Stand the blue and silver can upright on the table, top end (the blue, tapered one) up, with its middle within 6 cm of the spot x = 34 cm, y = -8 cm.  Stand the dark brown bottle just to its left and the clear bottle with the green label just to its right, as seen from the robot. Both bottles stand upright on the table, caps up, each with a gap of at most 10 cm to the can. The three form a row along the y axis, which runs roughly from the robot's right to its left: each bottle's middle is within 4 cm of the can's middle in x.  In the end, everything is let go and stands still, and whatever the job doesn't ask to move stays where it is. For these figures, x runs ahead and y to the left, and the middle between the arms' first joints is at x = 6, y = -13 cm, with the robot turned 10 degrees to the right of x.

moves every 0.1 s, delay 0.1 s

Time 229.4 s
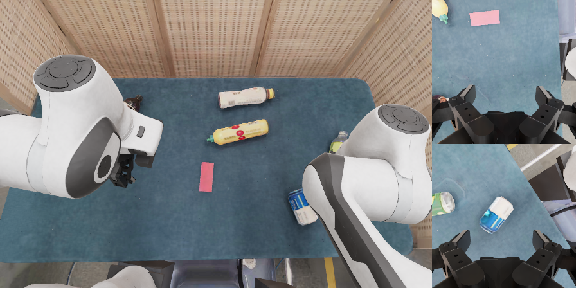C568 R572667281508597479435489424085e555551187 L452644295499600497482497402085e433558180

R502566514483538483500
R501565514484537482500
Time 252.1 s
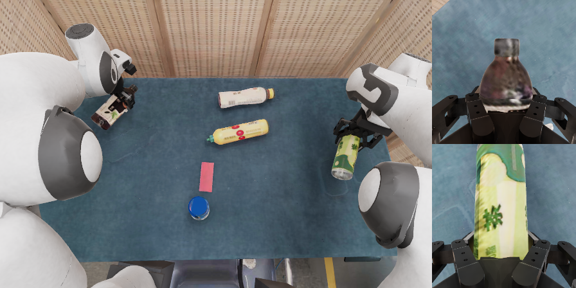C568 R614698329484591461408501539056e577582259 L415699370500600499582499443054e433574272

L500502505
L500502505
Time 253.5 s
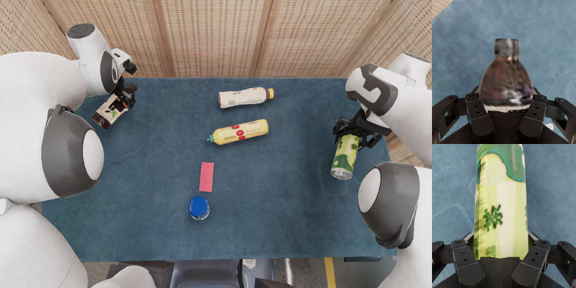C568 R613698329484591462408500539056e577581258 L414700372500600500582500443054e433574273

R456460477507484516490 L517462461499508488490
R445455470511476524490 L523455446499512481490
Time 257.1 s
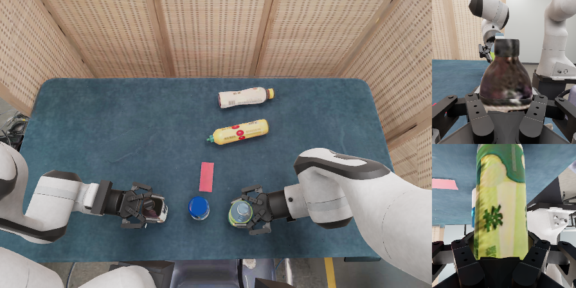C568 R513689270411544485515497401056e563555224 L459688273599504487487497401054e410569260

R495499522504503505490 L507501507503494495490
R495499522503503505490 L506501506502494496490
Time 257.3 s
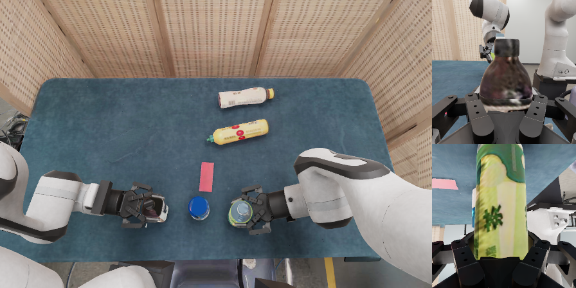C568 R513689271411544486514497401056e564555225 L460688274599502489489499401054e410570260

R495500519502503504490 L504501504502496497490
R496500512501502503490 L502501502501497499490
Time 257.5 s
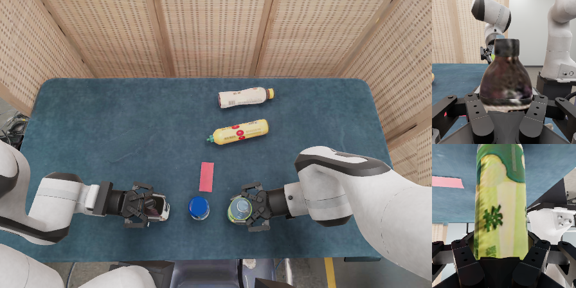C568 R512689274410543488513499401056e564556226 L461688274600500492492500400054e409571261

R497500505 L501501502
L501501502
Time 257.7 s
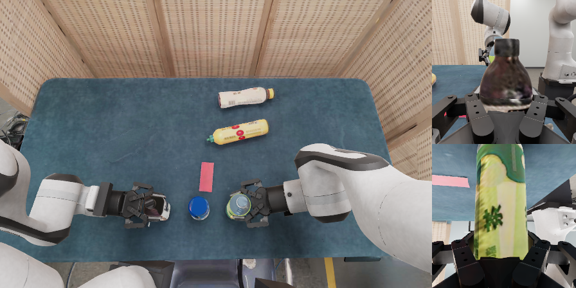C568 R512690276409541489512500401056e564557228 L461688274600499492492500400053e409571261

R500498498 L501501501
R501498498
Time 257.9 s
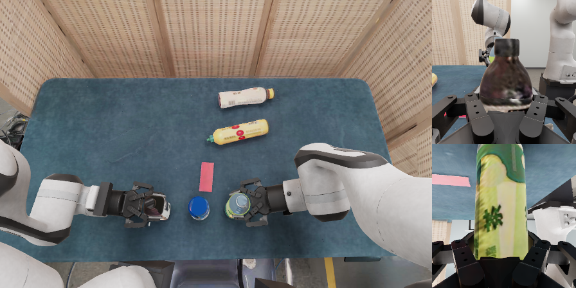C568 R512690276409540489512500401056e564557229 L461688275600499493493500400053e409571261

R501498498
R501498498
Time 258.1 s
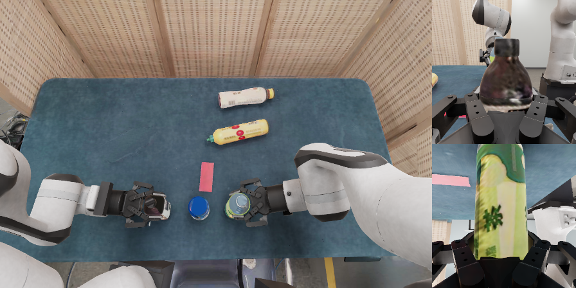C568 R512690276409540489512500401056e564557229 L461688275600499493493500400053e409571261

R501498498
R501498498
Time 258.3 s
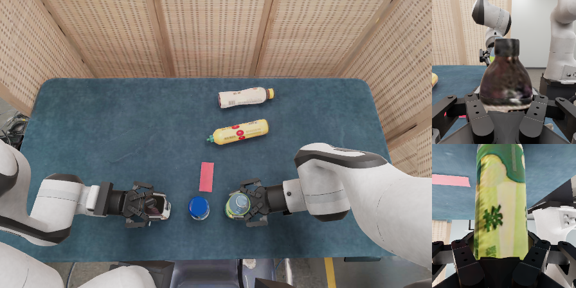C568 R512690276409540489512500401056e564557229 L461688275600499493493500400053e409571261

R501498498
R501498498
R501498498
R501498498500500500529 L500501499500501501531
R501498498500500500529 L500501499500501501531
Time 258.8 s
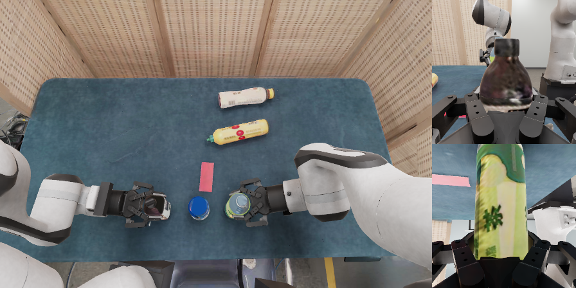C568 R512690276409540489512500401056e564557229 L461688275600499493493500400053e409571261

R501498498500500500529 L500501499500501501531
R501499498500500499524 L500499499500500500525
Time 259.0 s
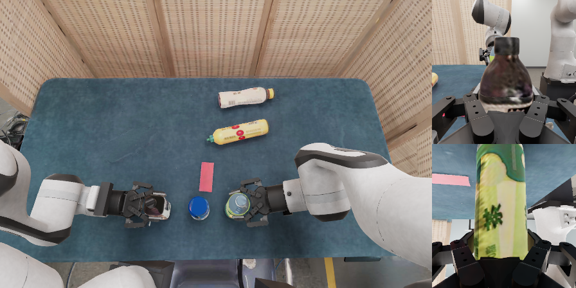C568 R511689276409539489512500401073e564557229 L461689275600501493493501400072e409571261

R504501497500500498512 L499496499499500498513
R505503497 L497495499
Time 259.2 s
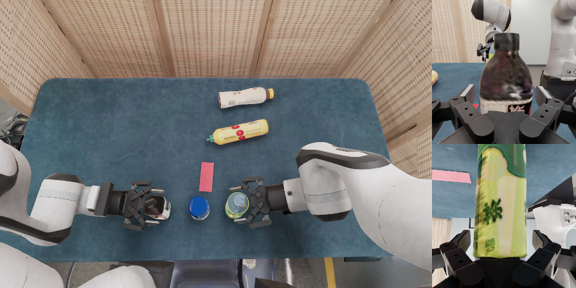C568 R511688276409540489512501401085e564557228 L461690275600501493493501400085e409571261

R513500498 L489495500
R520498500 L481495501
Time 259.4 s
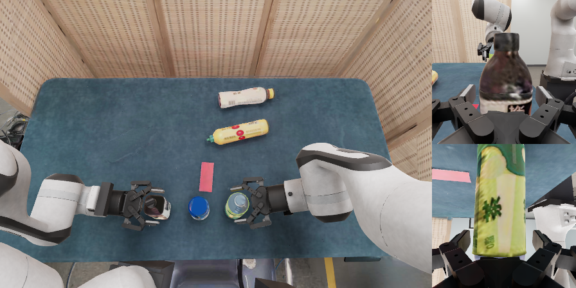C568 R512687276409540490511501401085e564556227 L461690275600501493493501400085e409571261

R539489501 L461495503
R555481502 L442495504
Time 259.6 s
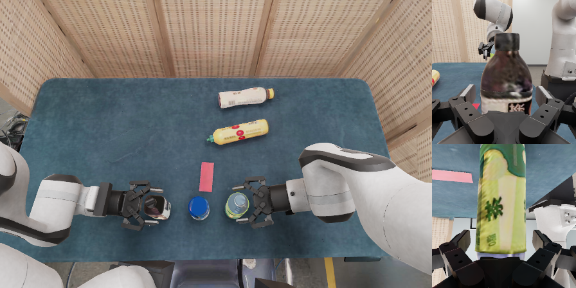C568 R515687277409540490511502401085e565556225 L458690276600502495495501400085e407571261

R557469503 L437484502499503498500
R552461506 L439475502498503497500
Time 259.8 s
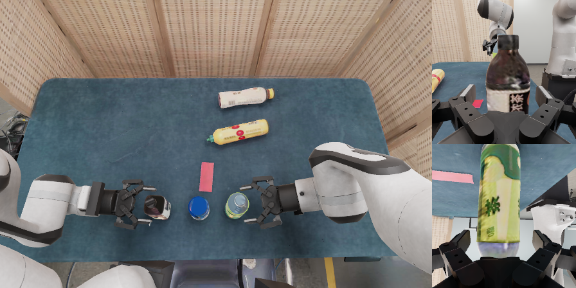C568 R523683277409540491511502401085e566555222 L450689277600503496496503400085e405571259

R535465505 L457473499497504497500
R522473503498498498500 L473473497496505497500
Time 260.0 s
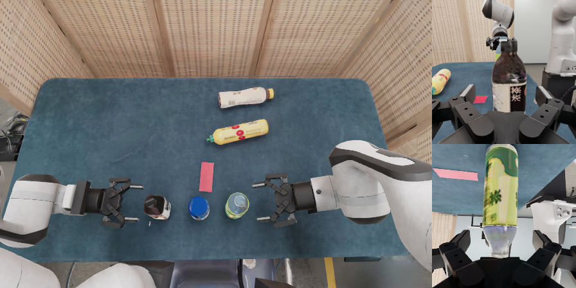C568 R529676278408539492509503400085e567553217 L442686278600502498498503400085e403571258

R511487500497497497500 L486478494496505498500
R507498499496497497500 L492482493496506499500
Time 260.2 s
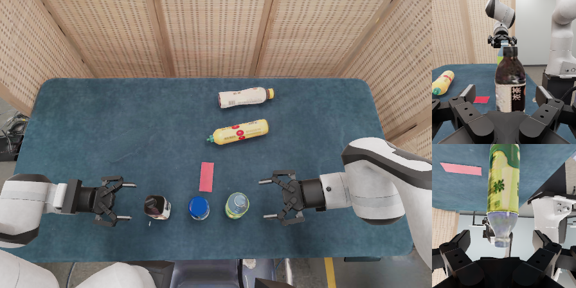C568 R531671279408539493510504401085e567552213 L440685278600500498498503400085e403571257

R507505498496497497500 L494485492497506499500
R507508498496497498500 L494486492497505500500
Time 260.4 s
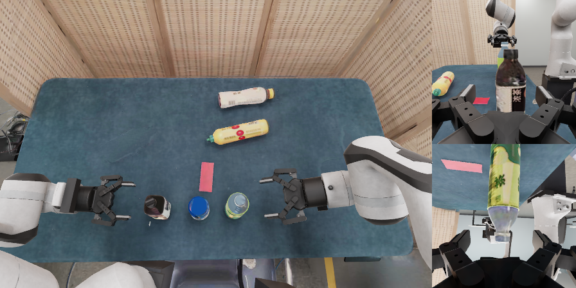C568 R531670279408539492510504401085e566552212 L440684278600500497497503400085e403571257

R507509498496497498500 L494487492497505500500
R507508498496498498500 L494487492497505500500
